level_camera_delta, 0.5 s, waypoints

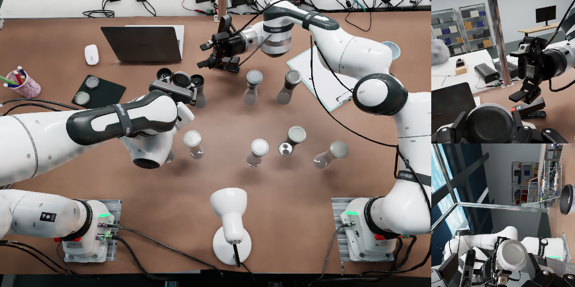R -75 747 564, -84 -19 -50, -19 98 -6, 89. L -132 751 485, 17 31 94, 96 17 -23, 63. Camera 1044, -2 95 32, 100 2 0

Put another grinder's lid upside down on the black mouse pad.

R500493465546481494500 L333581528434472513460
